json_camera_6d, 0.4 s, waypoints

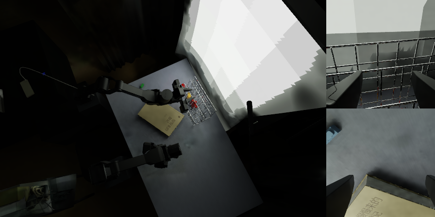R -8 213 1082, 5 -3 100, -99 -11 4, 68. L 162 -82 1104, 94 -21 25, 28 93 -26, 46. Camera 1193, -1 -27 -96
{"right": {"position": [-0.008, 0.213, 1.082], "rotation": [-0.113, 0.993, 0.036, -0.993, -0.115, 0.042], "gripper": 0.068}, "left": {"position": [0.162, -0.082, 1.104], "rotation": [0.180, -0.313, -0.932, 0.277, 0.926, -0.258], "gripper": 0.046}}

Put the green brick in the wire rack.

{"right": {"position": [-0.008, 0.213, 1.082], "rotation": [-0.114, 0.993, 0.036, -0.993, -0.115, 0.041], "gripper": 0.069}, "left": {"position": [0.087, -0.077, 1.033], "rotation": [0.180, -0.305, -0.935, 0.214, 0.940, -0.265], "gripper": 0.046}}
